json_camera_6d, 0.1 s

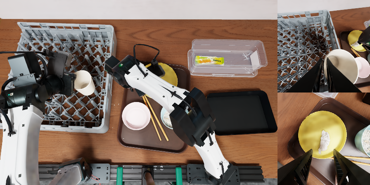R 39 -41 767, 42 2 91, 48 84 -24, 52. L -234 -56 633, 21 -31 93, 97 20 -16, 10. Camera 791, -1 -34 -94
{"right": {"position": [0.039, -0.041, 0.767], "rotation": [0.770, -0.539, -0.343, 0.483, 0.842, -0.239], "gripper": 0.052}, "left": {"position": [-0.234, -0.056, 0.633], "rotation": [0.137, -0.929, -0.343, 0.967, 0.201, -0.156], "gripper": 0.010}}

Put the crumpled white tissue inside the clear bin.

{"right": {"position": [0.045, -0.036, 0.792], "rotation": [0.774, -0.532, -0.343, 0.480, 0.846, -0.230], "gripper": 0.052}, "left": {"position": [-0.234, -0.056, 0.633], "rotation": [0.138, -0.930, -0.342, 0.967, 0.200, -0.155], "gripper": 0.000}}
